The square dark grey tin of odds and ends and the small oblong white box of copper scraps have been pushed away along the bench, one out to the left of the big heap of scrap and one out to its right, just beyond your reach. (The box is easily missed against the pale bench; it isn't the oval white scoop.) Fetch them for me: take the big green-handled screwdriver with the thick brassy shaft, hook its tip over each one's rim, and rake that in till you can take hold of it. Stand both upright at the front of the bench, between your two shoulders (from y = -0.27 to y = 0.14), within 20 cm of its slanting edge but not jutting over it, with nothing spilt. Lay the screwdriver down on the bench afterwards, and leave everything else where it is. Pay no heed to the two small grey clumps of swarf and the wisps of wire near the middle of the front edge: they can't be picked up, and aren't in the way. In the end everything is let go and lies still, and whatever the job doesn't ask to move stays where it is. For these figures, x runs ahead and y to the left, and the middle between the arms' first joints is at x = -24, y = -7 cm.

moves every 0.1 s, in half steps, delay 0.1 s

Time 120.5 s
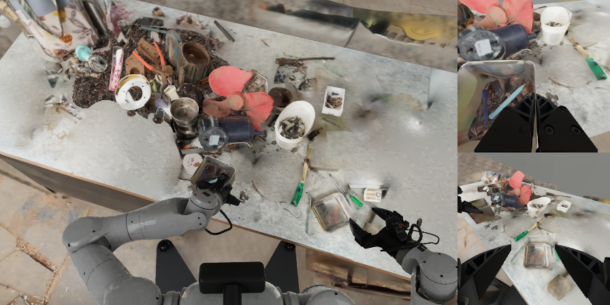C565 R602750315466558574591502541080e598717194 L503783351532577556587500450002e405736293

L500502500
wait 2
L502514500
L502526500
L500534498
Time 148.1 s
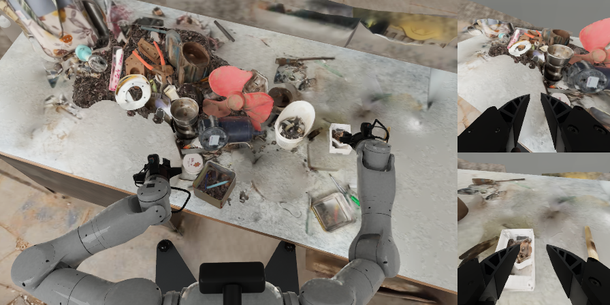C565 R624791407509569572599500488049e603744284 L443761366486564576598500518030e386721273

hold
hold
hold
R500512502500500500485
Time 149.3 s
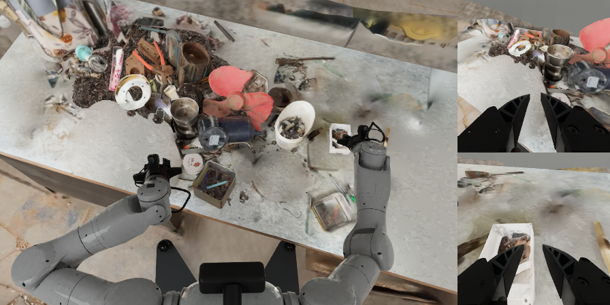C565 R625799409509569572599500488028e599744288 L443761366486564576598500518030e386721273

R498502500500500500480
hold
hold
hold
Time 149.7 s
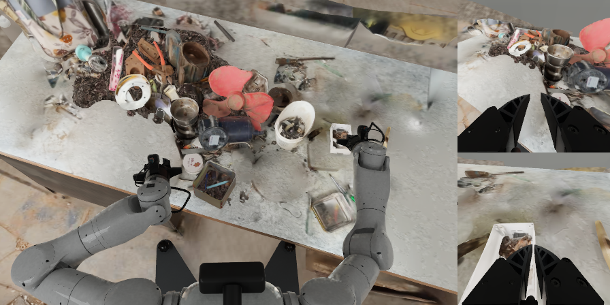C565 R625800409509569572599500488002e599744288 L443761366486564576598500518030e386721273

R500490498
R500478498
R502468502
R504462504
R504462502
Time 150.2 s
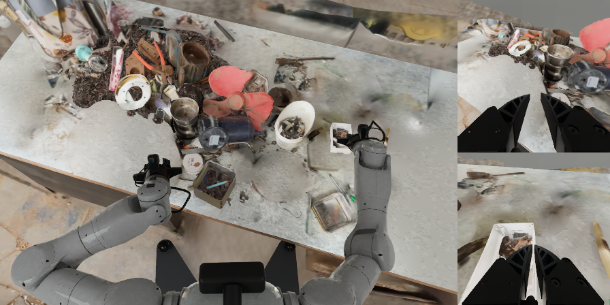C565 R624797409508570571599500488002e600744288 L443761366486564576598500518030e386721273

R504460504
R504466502e516484496
R504478504e512486497
R506490501
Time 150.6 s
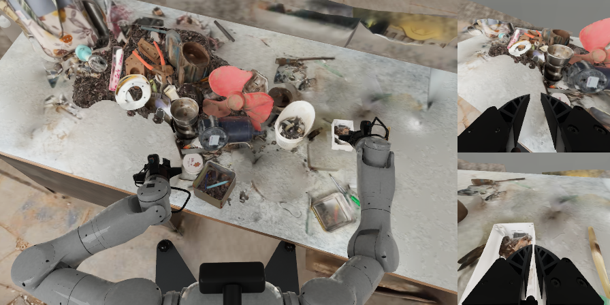C565 R624791409508570571599501488002e602742287 L443761366486564576598500518030e386721273

R504496500
R502496500
R502496500
R502496502
R504496502
R504496500
R502496500
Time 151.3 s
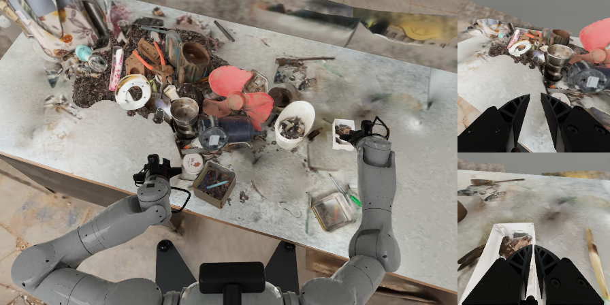C565 R625790409508570571599500488002e603742286 L443761366486564576598500518030e386721273

hold
R502496502
R502496502
hold
R500496498e504500496
R493496489502496500498e510504483
R483498473502490500498e521508464
R474494458502486500498e529510447
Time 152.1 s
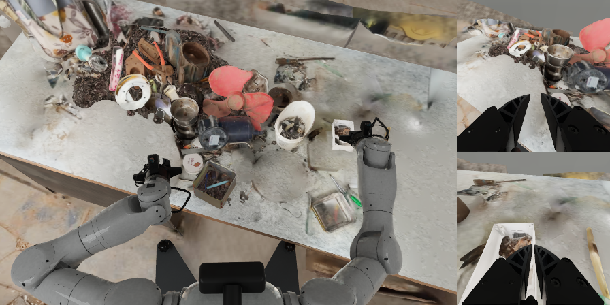C565 R623790407507569572599501490002e604742284 L443761366486564576598500518030e386721273

R461488450504482500498e534506434
R446484441504478500498e535500428
R431484434502476500498e535492428
R421484431498474498498e534484434
